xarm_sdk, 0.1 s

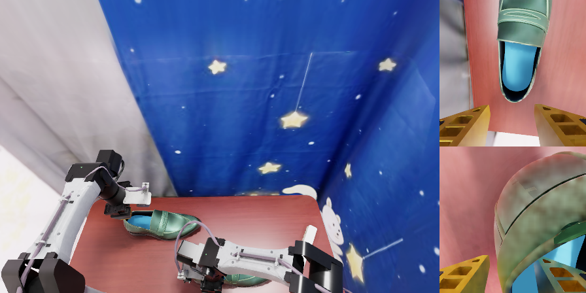R 99 17 57, -8 7 -99, 99 -8 -8, 40. L 297 296 189, 10 -9 -99, -99 -8 -9, 40. Camera -42 -27 900, 64 1 -77, -1 -100 -3
right.set_servo_cartesian([99.2, 17.3, 57.0, -175.3, -3.5, 85.4])
right.set_gripper_position(359)
left.set_servo_cartesian([297.2, 296.1, 189.0, -174.9, -5.3, -85.7])
left.set_gripper_position(359)

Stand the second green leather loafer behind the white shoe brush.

right.set_servo_cartesian([97.4, 17.3, 67.2, -174.2, -3.6, 85.3])
right.set_gripper_position(360)
left.set_servo_cartesian([297.5, 296.3, 188.8, -174.9, -5.4, -85.7])
left.set_gripper_position(362)
